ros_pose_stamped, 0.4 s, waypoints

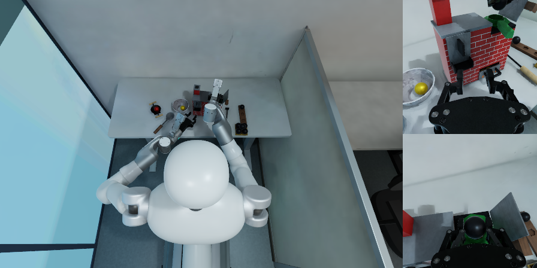R 654 -113 209, 84 -21 -50, -24 -97 0, 33. L 546 34 150, 83 -54 -14, -55 -84 0, 33. Camera -129 -11 1228, 46 -1 -89, 0 -100 1
right_pose: {position: {x: 0.6543, y: -0.1135, z: 0.2094}, orientation: {x: 0.861, y: -0.106, z: 0.494, w: 0.062}}
right_gripper: {position: 0.0333}
left_pose: {position: {x: 0.5457, y: 0.0336, z: 0.1502}, orientation: {x: 0.723, y: -0.217, z: 0.628, w: 0.188}}
left_gripper: {position: 0.0332}

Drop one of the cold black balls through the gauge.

right_pose: {position: {x: 0.6623, y: -0.1175, z: 0.1914}, orientation: {x: 0.861, y: -0.107, z: 0.494, w: 0.063}}
right_gripper: {position: 0.0219}
left_pose: {position: {x: 0.5465, y: 0.0346, z: 0.1511}, orientation: {x: 0.723, y: -0.217, z: 0.628, w: 0.188}}
left_gripper: {position: 0.0342}
